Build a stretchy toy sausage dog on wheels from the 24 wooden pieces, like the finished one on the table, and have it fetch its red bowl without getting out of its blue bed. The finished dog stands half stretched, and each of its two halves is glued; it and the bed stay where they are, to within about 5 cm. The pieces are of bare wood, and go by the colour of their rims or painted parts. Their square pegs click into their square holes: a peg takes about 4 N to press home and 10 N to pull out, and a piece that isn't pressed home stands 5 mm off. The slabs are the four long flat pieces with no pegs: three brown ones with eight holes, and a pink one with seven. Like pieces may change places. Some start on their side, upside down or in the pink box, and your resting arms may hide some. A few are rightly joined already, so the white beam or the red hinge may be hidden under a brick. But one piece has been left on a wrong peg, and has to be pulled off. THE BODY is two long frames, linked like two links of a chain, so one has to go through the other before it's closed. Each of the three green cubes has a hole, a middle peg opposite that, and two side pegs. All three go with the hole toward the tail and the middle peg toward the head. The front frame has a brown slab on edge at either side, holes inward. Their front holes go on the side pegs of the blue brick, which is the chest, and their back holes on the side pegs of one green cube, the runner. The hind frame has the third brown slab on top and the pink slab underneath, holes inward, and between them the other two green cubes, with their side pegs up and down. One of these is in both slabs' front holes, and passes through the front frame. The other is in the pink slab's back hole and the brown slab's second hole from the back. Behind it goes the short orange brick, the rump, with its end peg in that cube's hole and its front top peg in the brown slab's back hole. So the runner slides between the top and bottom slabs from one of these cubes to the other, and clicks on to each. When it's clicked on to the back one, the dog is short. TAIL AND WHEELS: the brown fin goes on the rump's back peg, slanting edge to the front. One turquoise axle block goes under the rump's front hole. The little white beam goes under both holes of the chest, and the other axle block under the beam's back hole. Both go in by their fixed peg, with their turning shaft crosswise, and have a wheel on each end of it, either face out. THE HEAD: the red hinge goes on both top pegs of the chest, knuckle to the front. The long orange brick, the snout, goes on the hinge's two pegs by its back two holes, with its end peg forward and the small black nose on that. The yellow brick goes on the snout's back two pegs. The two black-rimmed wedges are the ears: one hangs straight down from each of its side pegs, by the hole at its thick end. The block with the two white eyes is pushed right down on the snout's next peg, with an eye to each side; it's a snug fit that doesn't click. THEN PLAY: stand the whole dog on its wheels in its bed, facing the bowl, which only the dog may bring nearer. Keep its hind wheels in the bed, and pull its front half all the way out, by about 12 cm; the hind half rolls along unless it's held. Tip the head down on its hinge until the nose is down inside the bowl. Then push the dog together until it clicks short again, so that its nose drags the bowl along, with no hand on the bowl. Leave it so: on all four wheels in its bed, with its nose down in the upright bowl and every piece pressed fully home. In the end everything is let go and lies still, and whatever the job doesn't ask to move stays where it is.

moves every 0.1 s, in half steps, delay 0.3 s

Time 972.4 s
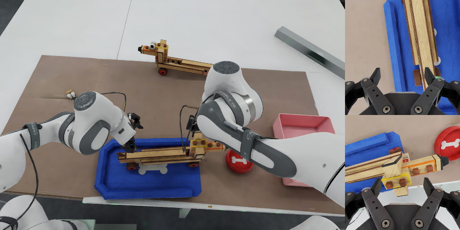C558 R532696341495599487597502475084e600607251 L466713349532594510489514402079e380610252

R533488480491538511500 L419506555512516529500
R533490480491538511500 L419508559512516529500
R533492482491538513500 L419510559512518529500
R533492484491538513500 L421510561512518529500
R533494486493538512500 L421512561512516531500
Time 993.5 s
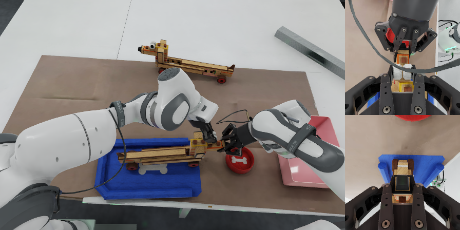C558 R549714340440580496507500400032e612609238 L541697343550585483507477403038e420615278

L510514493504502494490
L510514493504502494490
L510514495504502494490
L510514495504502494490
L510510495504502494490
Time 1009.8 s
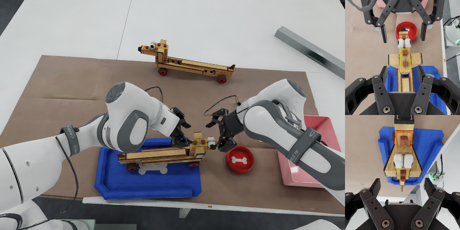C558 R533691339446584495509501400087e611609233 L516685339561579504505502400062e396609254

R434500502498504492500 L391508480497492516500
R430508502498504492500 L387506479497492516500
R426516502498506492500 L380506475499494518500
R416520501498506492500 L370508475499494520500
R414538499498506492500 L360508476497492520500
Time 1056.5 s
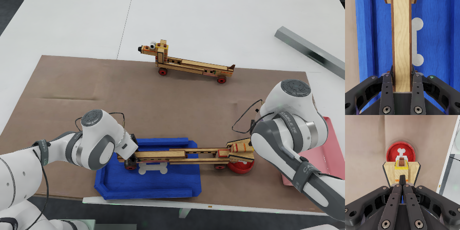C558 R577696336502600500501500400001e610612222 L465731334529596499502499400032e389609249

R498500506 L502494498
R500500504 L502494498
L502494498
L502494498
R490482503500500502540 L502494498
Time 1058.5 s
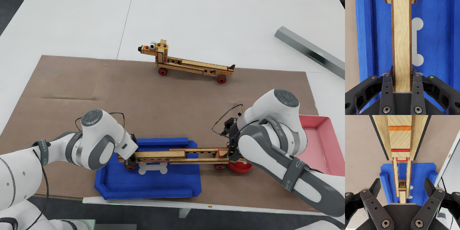C558 R549702335473596501500501400087e613611227 L465731334529596499502499400032e389609249

R420552507499498522500 L502494498
R442544505499498514500 L502494498
R444556505499496512500 L502494498
R444562507499496514500 L502494498
R442568507499496516500 L502494498
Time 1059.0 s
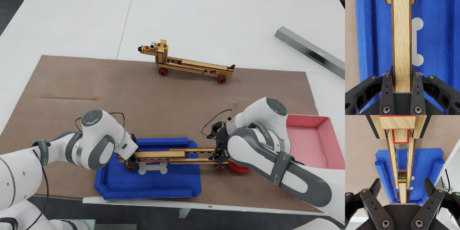C558 R536709335460592501500501400087e612609233 L465731334529596499502499400032e389609249

R458558506499498510500 L502494498
R470558508 L502494498
R476552507 L502494498
R478550507 L502494498
R480548505 L502494498
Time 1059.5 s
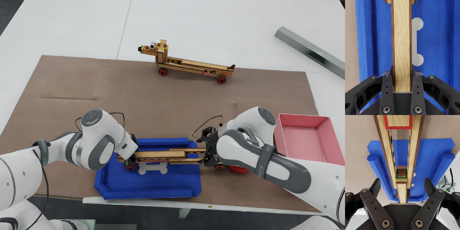C558 R527717335452588500500500400087e609608241 L465731334529596499502499400032e389609249

R486538505 L502494498
R488532505 L502494498
R488528507 L502494498
R488528507 L502494498
R486528505 L502494498
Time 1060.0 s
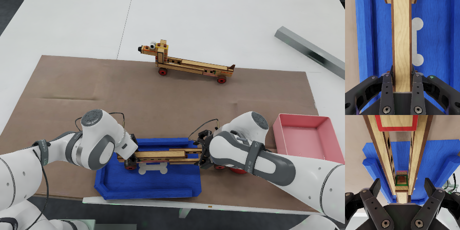C558 R525724335452587500499500400087e605607246 L465731334529596499502499400032e389609249

R486530505 L502494498
R488526505 L502494498
R490520507 L502494498
R492516506500496498491 L502494498
R492512506500496498491 L504494498
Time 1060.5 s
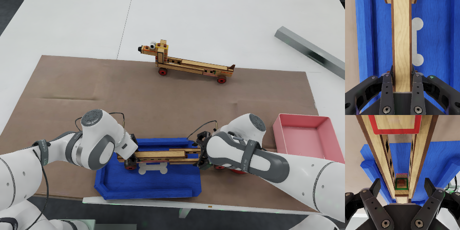C558 R524727335451587500499500400087e603607249 L465731334529596499502499400032e389609249

R490510507500496500491 L504494498
R490510507 L504494498
R490508507 L502494498
R492506508 L502494498
R494502508 L502494498
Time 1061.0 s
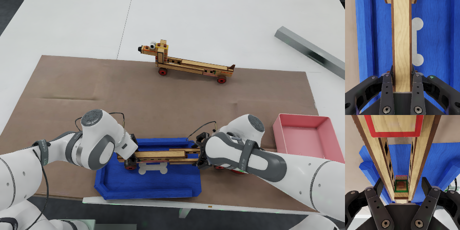C558 R524729335452588500500500400078e602607250 L465731334529596499502499400032e389609249

R496500506 L502494498
L502494498
L502494498
R500494496500500500460 L502494498
R500494496500500500460 L502494498
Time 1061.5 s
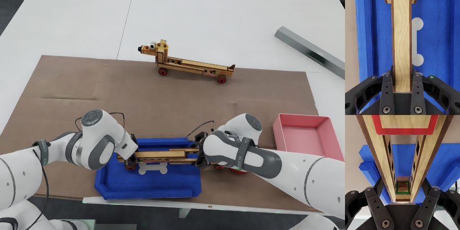C558 R522730336452588499501500400078e600607252 L465731334529596499502499400032e389609249

R500494496500500500460 L502494498
R502494498500502500460 L502494498
R502494498500502500460 L502494498
R502494498500502500460 L502494498
R502494498 L502494498
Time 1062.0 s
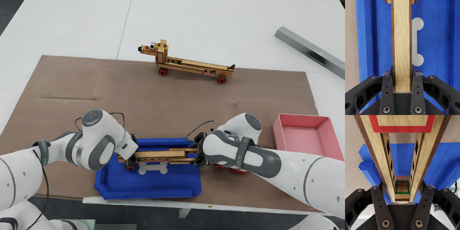C558 R522730336452588499501500400064e600607252 L465731334528596500503499400032e389609249

R502494498 L502494498
R502494498 L504494498
R502494498 L504496498
R504494500 L504496500
R504494500 L504498500
R504496500
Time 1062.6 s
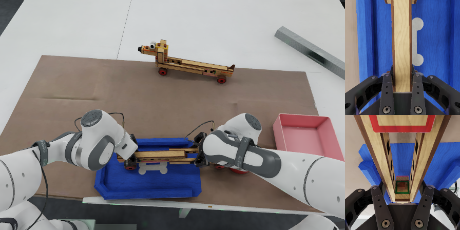C558 R522730336452588499502500400064e600607252 L465730334529596500503499400032e389610249

R504496500
R504496500
R498494498500500500490 L506502500500500500490
R492492498 L508504500
R486490497502498502490 L508506500
R484490497 L510506499
R478490497 L510506501
R472490498502496500490 L510506501
R466490498 L510506503
R460490498 L510504503500502500490
R500500500500500500490 L500500500500500500490
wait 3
R496496500500498502490 L502504504
R490492499500496502490 L504508506500498498490
R486490499 L505508510500500500490
R482490501500492502490 L507506512500502500490
R478490499500494500490 L507506510
R474490500 L508504508500500502490
R470490498500496500490 L508504506500498502490
R466488498500498498490 L510504501
R464490498 L510504503
R462490498 L510506503
R462490498500496500490 L510506507500500500490
R462490500500494502490 L511508511
R462490500500494502490 L511508511500502498490
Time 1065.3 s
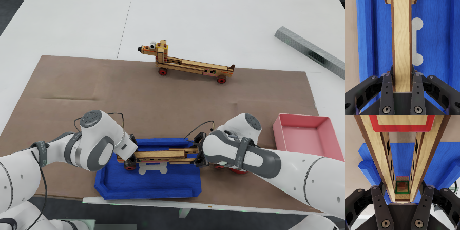C558 R522730336452588499502500400064e600607252 L464730333529596500503500400032e388610248

R462492500500494502490 L511508511
R464492500 L511508509500500498490
R464490498500498502490 L510508505500498498490
R464490498 L510506507
R464490500 L510506507
R464490500 L513506509
R466490500 L510506507
R476494503 L506506508
R484494503 L507506510
R488494503 L507506510
R488494503 L507506510
R488494503 L507506510
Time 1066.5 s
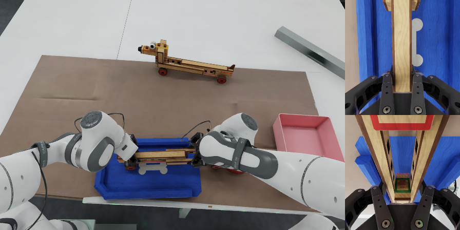C558 R519729335452588499503500400064e599607252 L465730333529596501503500400032e388610248

R488494503 L506506508
R490494503 L506506508
R490494501 L506506508
R484494501500500500490 L506506508
R478496501 L508506506
R474496502 L508506506
R470496502 L508506508498500500490
R470496502500498502490 L509508510
R474496502 L507508510
R476496501 L508508508
R474496500 L508508506
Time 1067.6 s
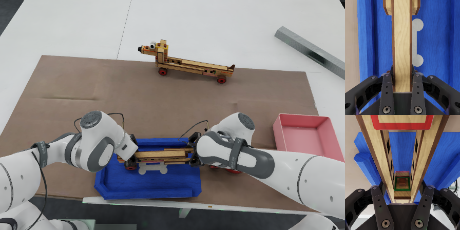C558 R516729336452588499504500400064e598607253 L465730334529596501503500400032e388610248

R476496499 L508506506
R474496500500502502490 L508506504498500500490
R472496500500504500490 L508506502498498500490
R474496500 L508506500
R474496500 L508506500
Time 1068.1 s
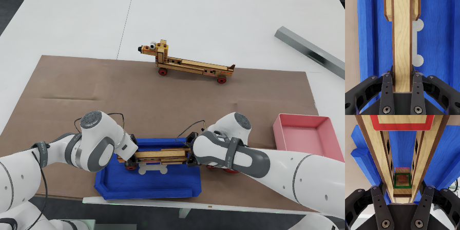C558 R513729336452588498504500400064e596608254 L465730334529596501503500400032e388610248

R474496500 L506504500
R478496499 L506504502
R476494501500500500490 L506504504
R476494501500498500490 L504504506498502502490
R478494501 L504504508
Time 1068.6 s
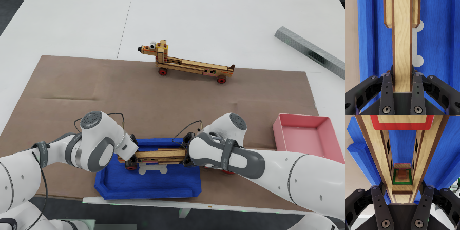C558 R510729336452588499503500400064e594608255 L465730334529596501504500400032e388610248

R476494501 L504504508
R476496501 L504504508
R480496501 L504506508
R478496501 L504506506498502500490
R478496501 L504506502
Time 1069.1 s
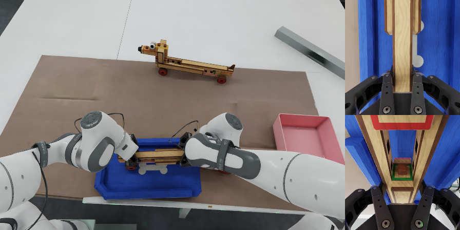C558 R507729335453588498504500400064e593608256 L465730334529596502504500400032e388610248

R480496501502502502490 L502506500498500500490
R478496501 L500504498
R478496503 L500504498500498498490
R480496503 L500504496
R478496503 L500504498
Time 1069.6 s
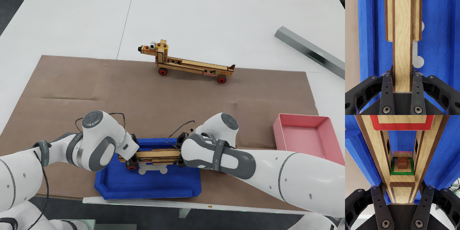C558 R504730335453588498504500400064e591608257 L466730334529596501504500400032e389610249

R478496501 L498504500500500498490
R482496501 L498504502
R482496501500500500490 L496504502500502498490
R482496501500498498490 L494504504
R484498501 L494504504498504498490
